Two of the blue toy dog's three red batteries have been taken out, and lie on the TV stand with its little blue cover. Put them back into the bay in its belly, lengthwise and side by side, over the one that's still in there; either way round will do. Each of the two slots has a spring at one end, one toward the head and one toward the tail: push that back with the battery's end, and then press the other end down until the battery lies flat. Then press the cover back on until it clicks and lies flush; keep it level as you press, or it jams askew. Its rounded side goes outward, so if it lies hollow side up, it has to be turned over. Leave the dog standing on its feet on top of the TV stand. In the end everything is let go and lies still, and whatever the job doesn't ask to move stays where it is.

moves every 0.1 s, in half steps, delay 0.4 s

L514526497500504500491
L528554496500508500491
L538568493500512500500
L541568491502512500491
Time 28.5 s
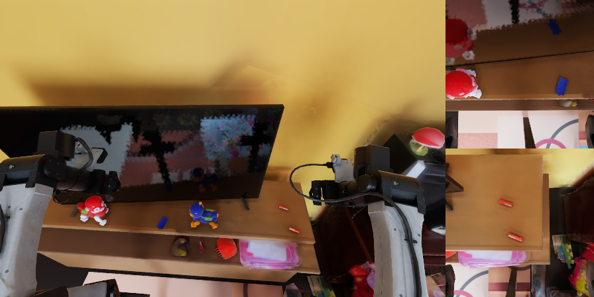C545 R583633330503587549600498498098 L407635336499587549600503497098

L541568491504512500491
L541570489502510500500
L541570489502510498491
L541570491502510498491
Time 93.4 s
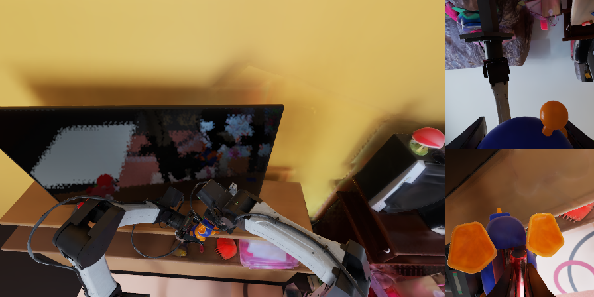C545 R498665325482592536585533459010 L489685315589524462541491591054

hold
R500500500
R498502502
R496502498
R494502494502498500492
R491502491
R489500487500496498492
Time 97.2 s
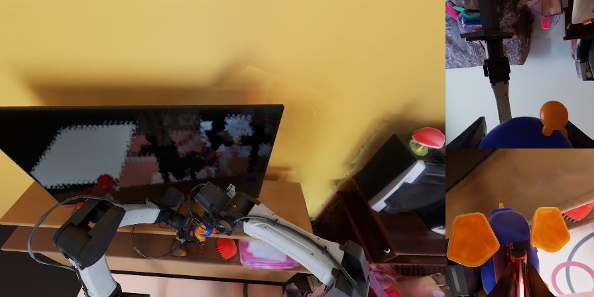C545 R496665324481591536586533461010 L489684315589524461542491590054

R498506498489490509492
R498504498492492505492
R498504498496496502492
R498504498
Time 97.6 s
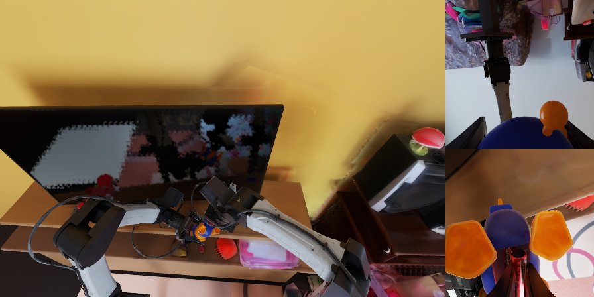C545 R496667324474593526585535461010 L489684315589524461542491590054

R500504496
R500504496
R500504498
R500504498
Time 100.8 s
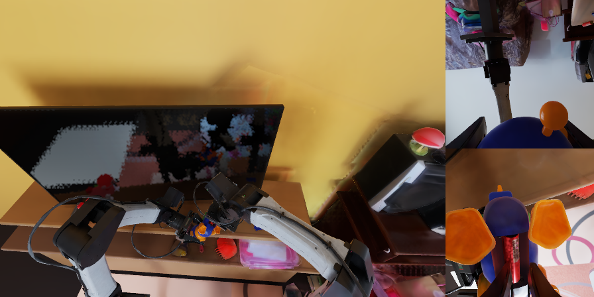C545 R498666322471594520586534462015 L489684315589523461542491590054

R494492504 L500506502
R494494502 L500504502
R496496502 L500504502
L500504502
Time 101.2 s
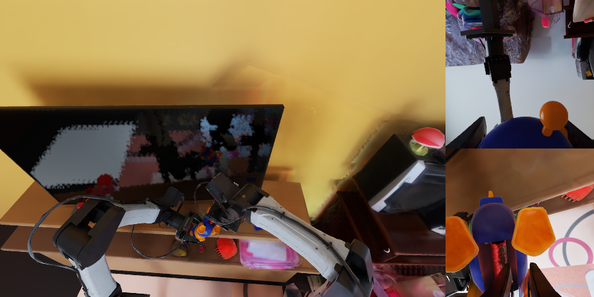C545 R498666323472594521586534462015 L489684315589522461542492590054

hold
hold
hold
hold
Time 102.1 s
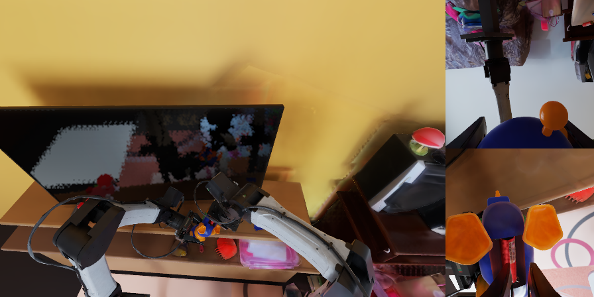C545 R498665323471593522585536462015 L489685315589524461542492591054

R493524509489500491500
R498536504489500491500
R500540500491500493500
R500540500492500495500
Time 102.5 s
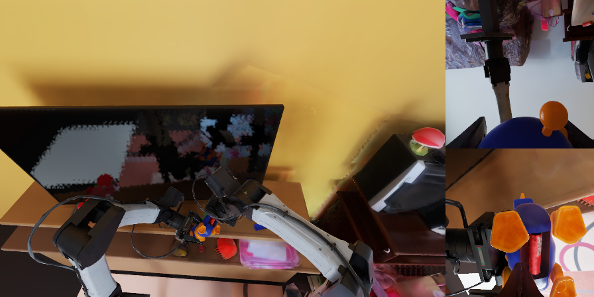C545 R495659326466591526584541464000 L489685315589524461542492591054

R502546498491500493500
R504554496489500493500
R506556494489500491500
R507552491489500491500
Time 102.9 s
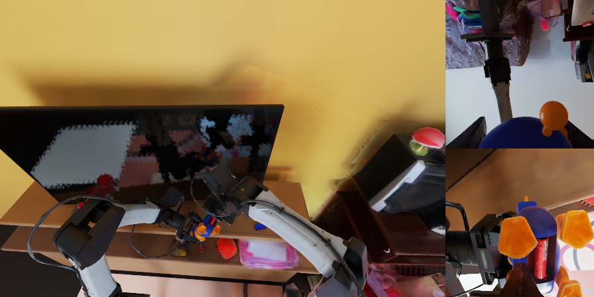C545 R494659327467591525584540464000 L489685315589524461542492591054

R507546491489500491500
R507542491489500491514
R505540492489500491509
R506540494489500491505
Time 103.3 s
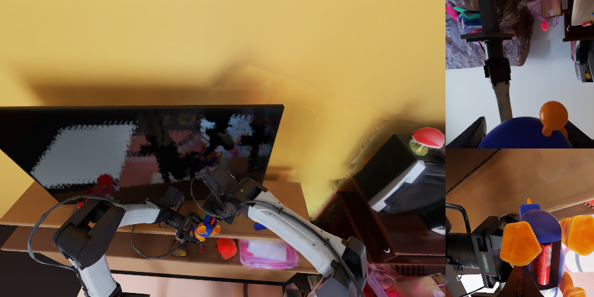C545 R493660328467591526584541464000 L489685315589524461542492591054

R506538494491498493500
R506530494494498494500
R504514498
R500508500 L502496498
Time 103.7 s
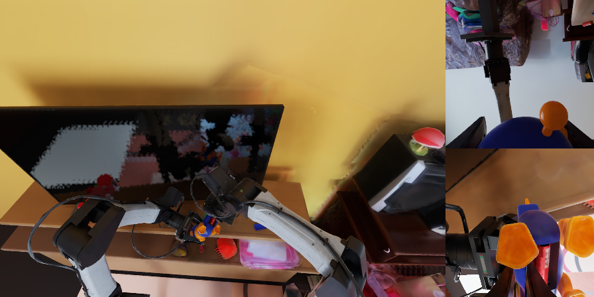C545 R493662327468591525584540463009 L489685315589524461542492591054

R500506500498500498492 L502496498
R500506500498500498492 L500496498
R500504500 L500496498
L500496498
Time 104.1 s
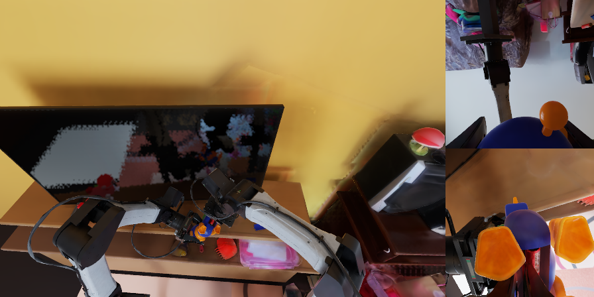C545 R494665327469593522585537462009 L489685315589525462541492591054

R502496502
R504496502
R502496502
R502496502
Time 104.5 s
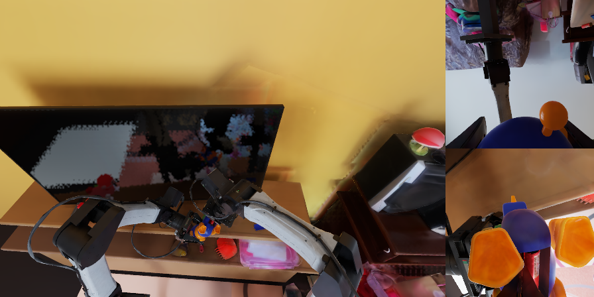C545 R494666326469593521585536462000 L489685315589525462541492591054

R502496502
R502496502
R502496502
R502496504
R502496504
R502496504
R502496504
R502496504
R502496504
R502496504
R504484506
R507472508
R505480510
R499496508 L500506502
R492506505 L500508502
R490512503502498506500 L500508502
R490512503500498506500 L500508504
R494510498 L502506502
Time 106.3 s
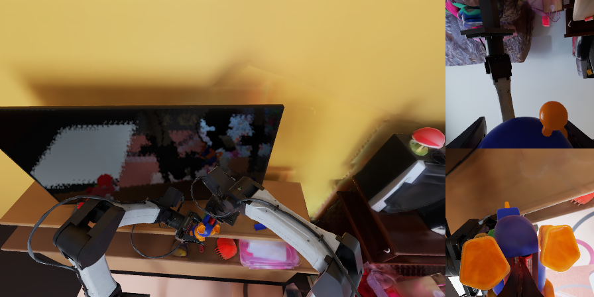C545 R496664327472594521586534461000 L489684315589522460542491590054

R492506497498498504514
R492506497498498504510
R492506497498498506506
R488504497498496506500 L502502498
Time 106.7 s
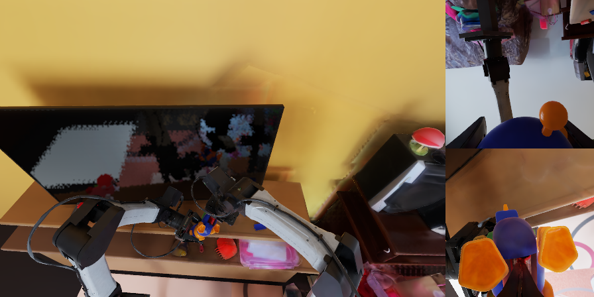C545 R496665328472593522585535461000 L489684316589523462541491591054

R490502495498496506500 L502502498
R492500495498496506500 L502502496
R492498495498498506500
R493496492498498504490 L502500496
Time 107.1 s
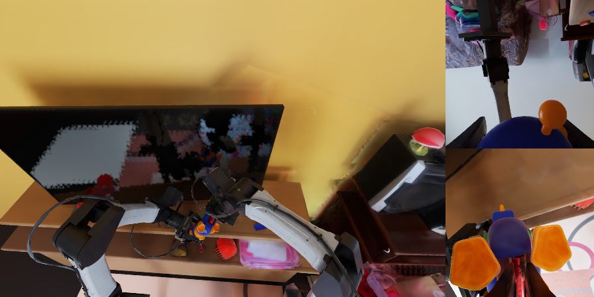C545 R496666328473594523586534461010 L488684316589524462540492591054

R494496494498498504490 L502498496
R496498494 L502496496
R498502494 L500496498
R500502494 L500496498
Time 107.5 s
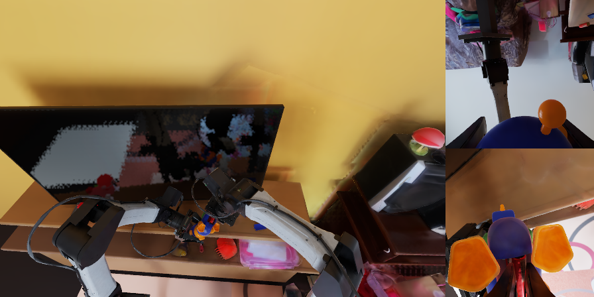C545 R496666328472593523585535462007 L488685316589525463540492591054

R500502496 L500496498
R500502496 L500496498
R500504496
R500504498
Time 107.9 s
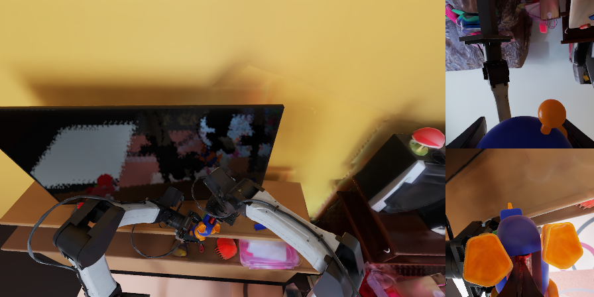C545 R495665328470593523585537462000 L489685316589525462541492591054

R502504498
R502504498
R502504498
R502504498
R502504500
R502504498
R502504498
R502504498
R502504500
R502504500
R496494498
R490486499
R490490503
R486496507 L498504502
R486504507 L498506504
R488510507 L498506504
R488510505 L498506504
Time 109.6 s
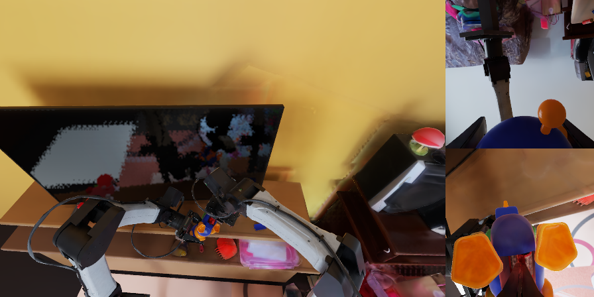C545 R496665327470593521585536462000 L489684315589522461542492591054

R492510503 L498506504
R494508502500502498514 L498506504
R494506502500502498511 L498506504
R496506504502502498507 L498504502
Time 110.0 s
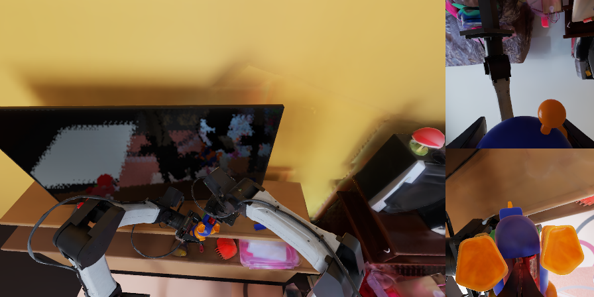C545 R495665327469593521585537462000 L489684315589522461542492591054

R498506506
R498506506
R498506506
R498504506502502498489
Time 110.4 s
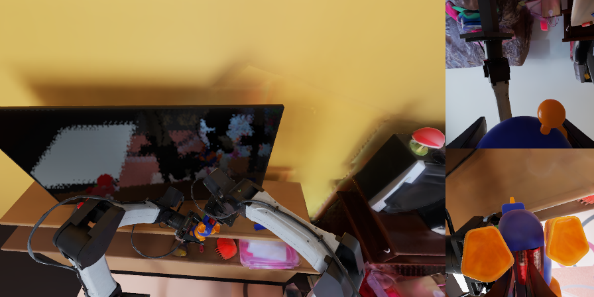C545 R494665327468593521585537463011 L489685315589524462541492591053

R498502504502500498489
R500498504
R502492506
R502492506
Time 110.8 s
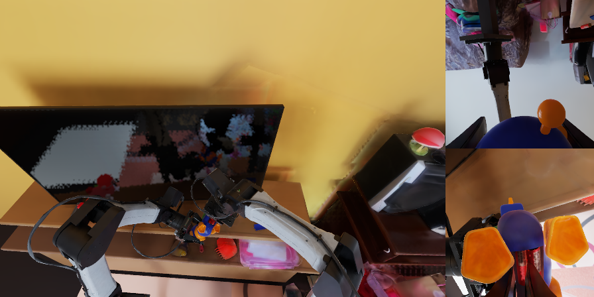C545 R494667327470593521585536462001 L489685315589525462541492591053

R502492506
R502492504
R502492504
R500492504
R500492502
R500492502
R500492502
R500492502
R500492502
R500494502
R500494502
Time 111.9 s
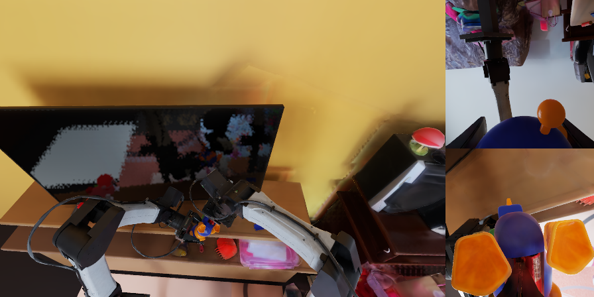C545 R493667327470593521585536462000 L489685315589524462541492591053

R500496502
R500496502
R500496502
R500496502
R500496502
R500496502
R500496502
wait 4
R504490498
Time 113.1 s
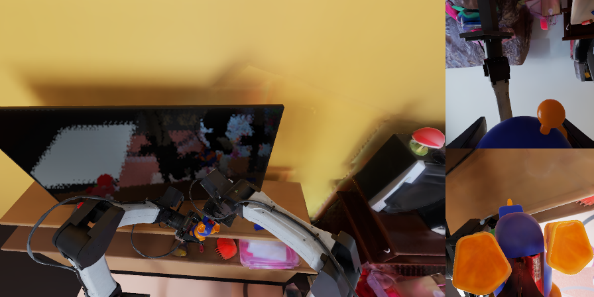C545 R493667327471593521585536462000 L489684315589524462541492591053

R506480496
R511474491498500500520
R511470485498500502520
R505478486498498504513
R499484490
R499496488
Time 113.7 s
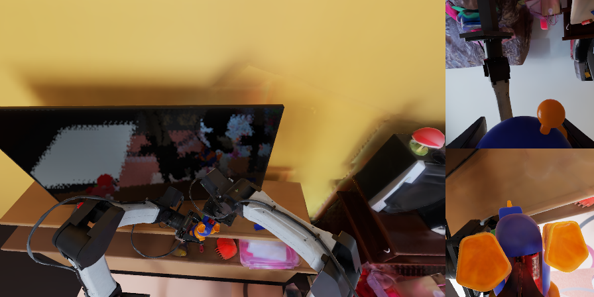C545 R494665327472593522586535462003 L489684315589524462541491591053

R499500488494498502500
R499500486494498502500
R499500488494498502500
R497500488496498504500
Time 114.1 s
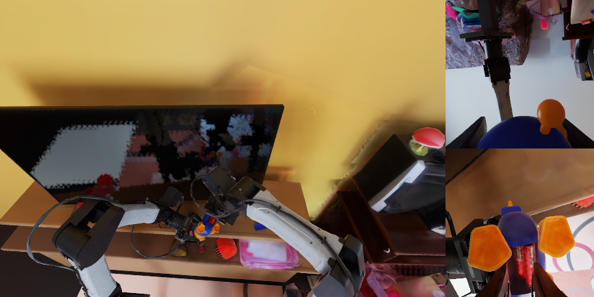C545 R496662327472593524586535462019 L489684315589524462541491591053

R495500490496498504500
R495502490
R497506492
R498508494
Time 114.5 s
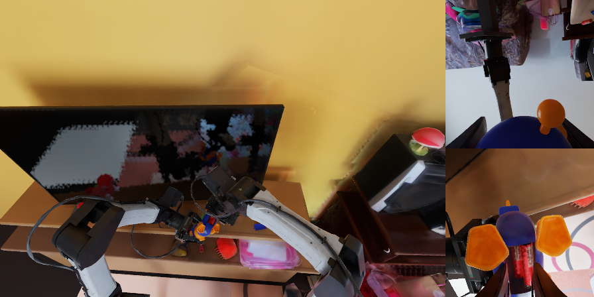C545 R496662327472593523586535462019 L489684315589524462541491591053

R500508496
R500508498
R502508498
R500506498
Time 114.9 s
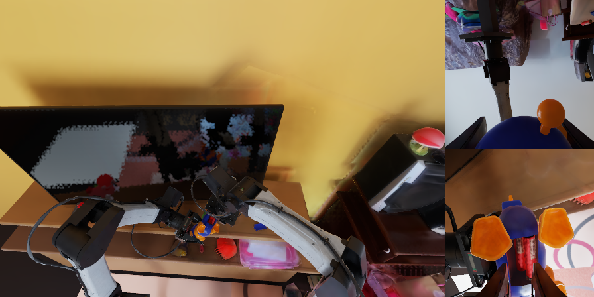C545 R495661326470593523585536462019 L489684315589524462541491591053

R500504500
hold
hold
R525472486498502498500
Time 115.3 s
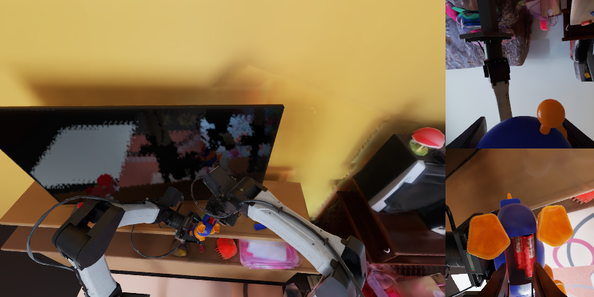C545 R496662325470593522585536462019 L489684315589524462541491591053

R552442472498506498500
R570452467496514500508
R568470475500520504508
R572508471494524500500
R553526478490520497500
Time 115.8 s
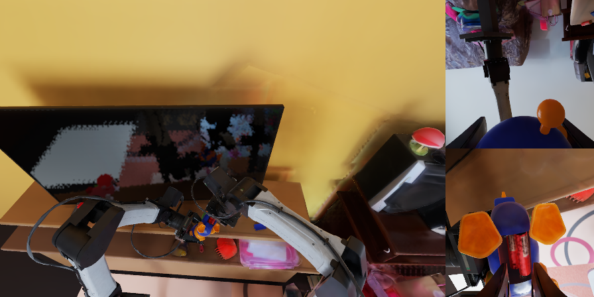C545 R498662323473594519586533461019 L489684315589524462541491591053

R555532488490526495500
R564534493490532495500
R564530495490532497500
R568528503492538497500
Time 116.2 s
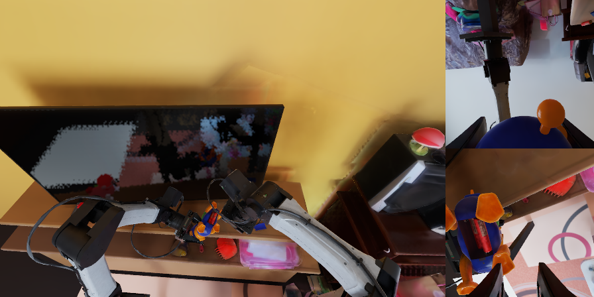C545 R511658317474595520582532453027 L489684315589524462541491591053

R571532507492542497500
R555524508494534496500
R557526512494536496505
R565528515494540496505
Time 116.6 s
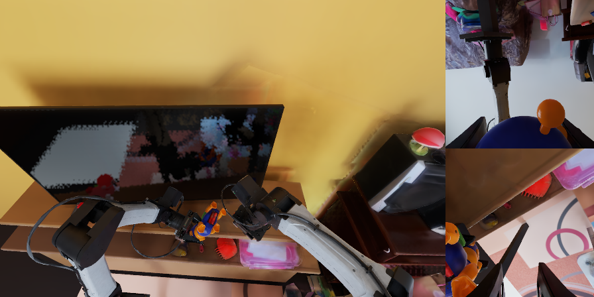C545 R520663316479596518576527441027 L489684315589524462541491591053

R580534518492548495500
R580534520492550495500
R578534522492550495500
R578534522492550495500
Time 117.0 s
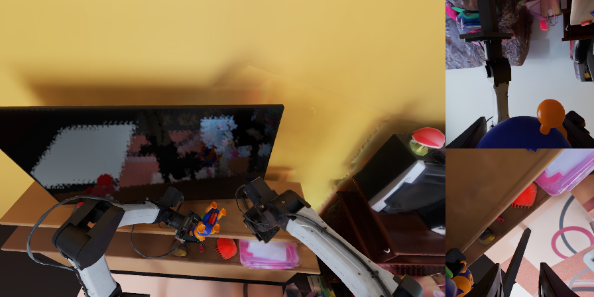C545 R529668316483597517564524427030 L489684315589524462541491591053

R576534522492550495500
R576536520490550495500
R576538520487552493500
R578544520485552493500
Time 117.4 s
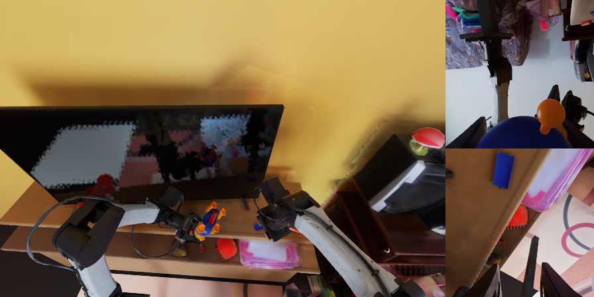C545 R543674319489598515540518410032 L489684315589524462541491591053

R578546522485552493500
R580546520486550495500
R580548520486550495500
R580550518484550495500
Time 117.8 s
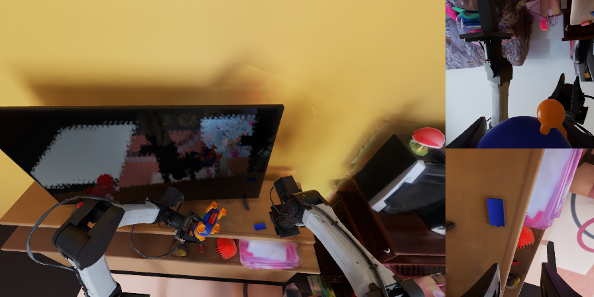C545 R555679323493599513515514402032 L489684315589524462541491591053

R576552520484550495500
R570550519484546495500
R555538518488536495500
R538534521492526495500
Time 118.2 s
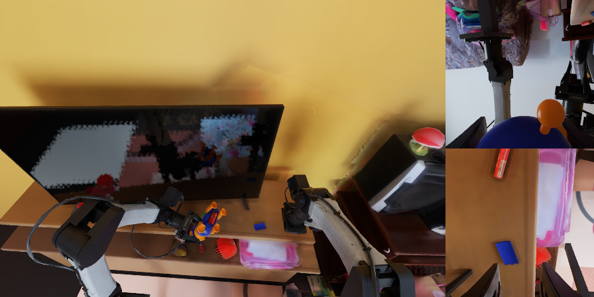C545 R567685326496600509488508401032 L489684315589524462541491591053

R526530526494520494500
R522530526494516494500
R522526526496514494500
R520520525498512494500
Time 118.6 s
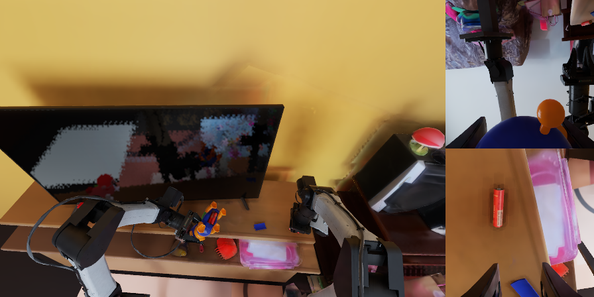C545 R575692327497600502471501404032 L489684315589524462541491591053

R518516523498510496500
R518514521498510496500
R518514523498510496500
R516514523498510496500
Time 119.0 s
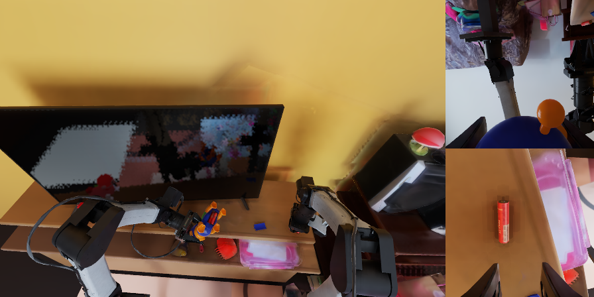C545 R576698330498600499465498406032 L489684315589524462541491591053

R516512521498508494500
R515508517500508494500
R513504515500506494500
R513502513500504496500
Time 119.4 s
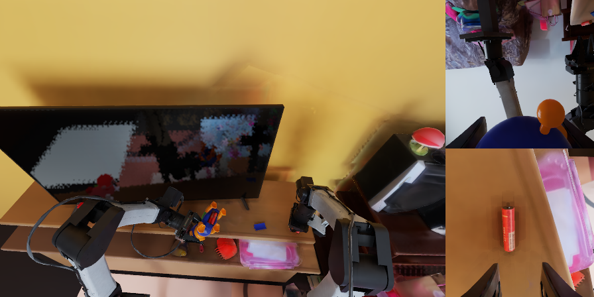C545 R577700331497600498462497408032 L489684315589524462541491591053

R513502513500504496500
R513502513
R513502513
R511502509
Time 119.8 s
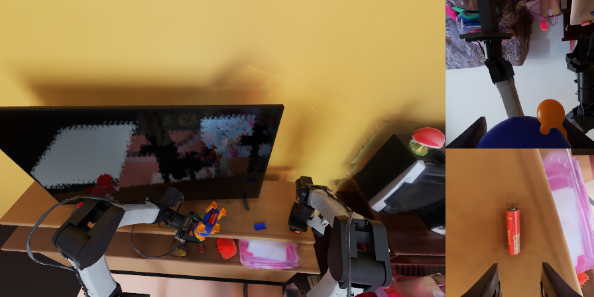C545 R578701332498600498460497408032 L489684315589524462541491591053

R508500505
R504500502
hold
hold
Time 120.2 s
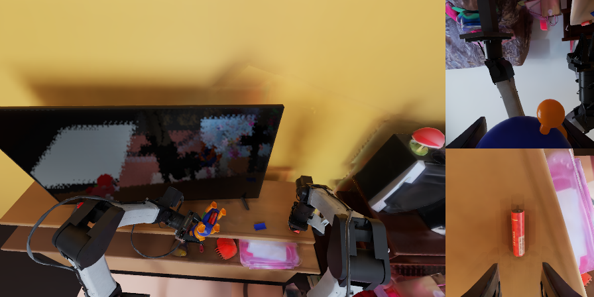C545 R578701333498600498460497409032 L489684315589524462541491591053

hold
R502506496
R505512492
R503520490
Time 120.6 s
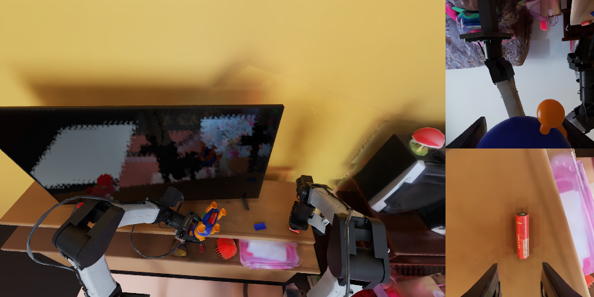C545 R579701333499600497459497409032 L489684315589524462541491591053

R501528484
R496532478492498501500
R496532476492498501500
R496530478492498501500
R496530478492498501500
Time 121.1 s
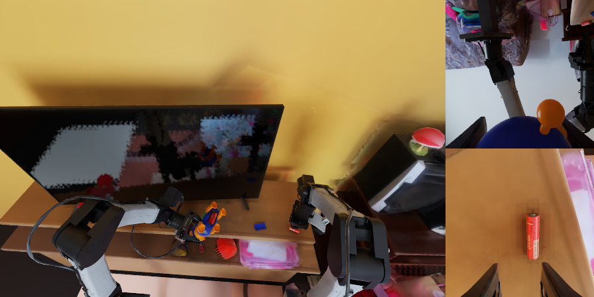C545 R580702335500600501458501409032 L489684315589524462541491591053

R496530476492498501500
R496528476492498501500
R496520476494498500500
R496516478494498502500
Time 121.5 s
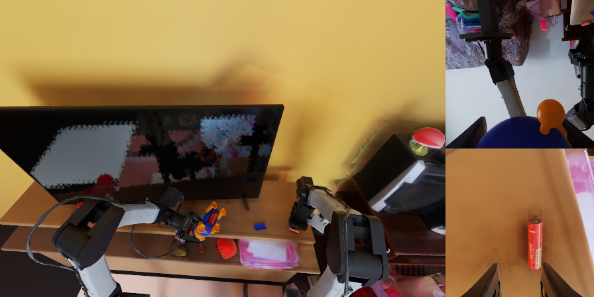C545 R580705335500600500458500409032 L489684315589524462541491591053

R494514478494498502500
R494512478494498502500
R494512478494496502500
R495508484
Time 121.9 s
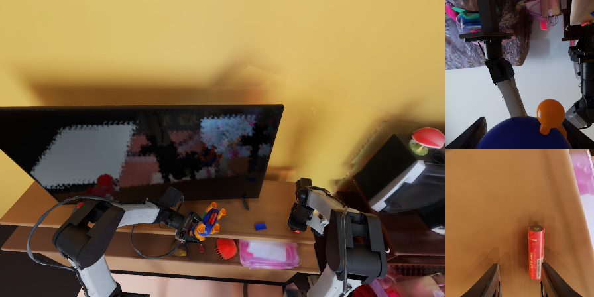C545 R580707335500600500458500409032 L489684315589524462541491591053

R497504492
R498502496
R498500496
hold
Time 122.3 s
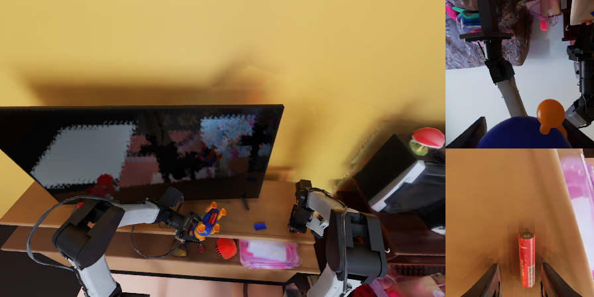C545 R580708333500600498458498409032 L489684315589524462541491591053

hold
hold
hold
R498498502500502500468
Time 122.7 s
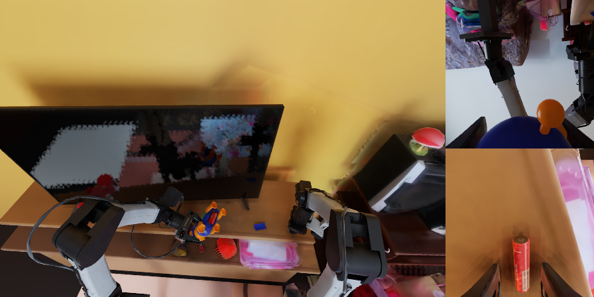C545 R580709332500600497459497409032 L489684315589524462541491591053

R498498502500502500468
R500498502500502500490
R500498502500500500492
R500498502500500500492
